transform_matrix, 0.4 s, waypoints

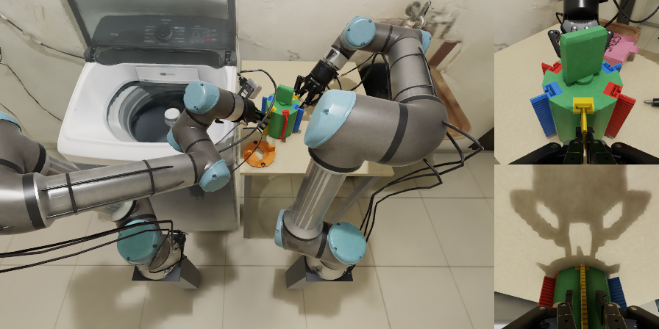R 471 -190 950, -40 56 -73, -81 -58 0, 31. L 382 -68 982, 42 -57 -70, -81 -59 0, 6. Camera -184 3 1611, 52 -1 -85, 0 -100 2
right matrix: 0.428 -0.812 -0.398 0.471 -0.592 -0.584 0.556 -0.190 -0.683 -0.003 -0.730 0.950; gripper: 0.031
left matrix: 0.413 -0.809 0.419 0.382 -0.569 -0.588 -0.575 -0.068 0.711 -0.001 -0.703 0.982; gripper: 0.006

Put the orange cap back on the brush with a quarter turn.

right matrix: 0.677 -0.648 -0.349 0.458 -0.501 -0.753 0.426 -0.259 -0.539 -0.114 -0.835 0.985; gripper: 0.036
left matrix: 0.407 -0.834 0.372 0.357 -0.633 -0.551 -0.544 -0.039 0.659 -0.014 -0.752 1.008; gripper: 0.030
